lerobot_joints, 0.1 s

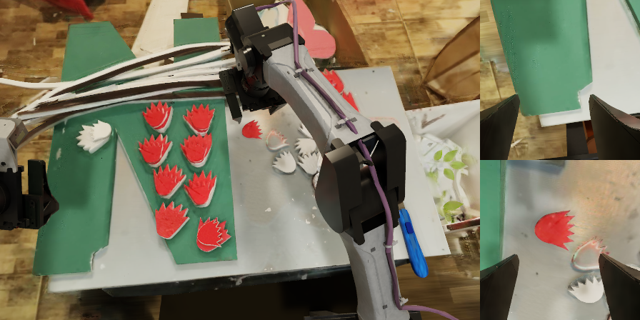R joints 21 139 127 -62 1 7, 469 -98 56, 26 8 -96, 24 -97 -2, 73. L joints 6 68 62 -54 7 13, 260 293 168, 50 -7 -86, -16 -99 -1, 63. Camera 105 -42 700, 36 -2 -93, -7 -100 0
{"right_j1.pos": 21.2, "right_j2.pos": 138.8, "right_j3.pos": 126.9, "right_j4.pos": -62.5, "right_j5.pos": 1.1, "right_j6.pos": 7.0, "right_grip.pos": 84, "left_j1.pos": 5.6, "left_j2.pos": 67.7, "left_j3.pos": 61.8, "left_j4.pos": -54.4, "left_j5.pos": 6.9, "left_j6.pos": 12.9, "left_grip.pos": 72}

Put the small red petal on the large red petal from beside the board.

{"right_j1.pos": 22.0, "right_j2.pos": 140.2, "right_j3.pos": 125.1, "right_j4.pos": -61.5, "right_j5.pos": 1.4, "right_j6.pos": 7.8, "right_grip.pos": 84, "left_j1.pos": 8.5, "left_j2.pos": 65.7, "left_j3.pos": 61.9, "left_j4.pos": -55.4, "left_j5.pos": 9.3, "left_j6.pos": 14.8, "left_grip.pos": 73}
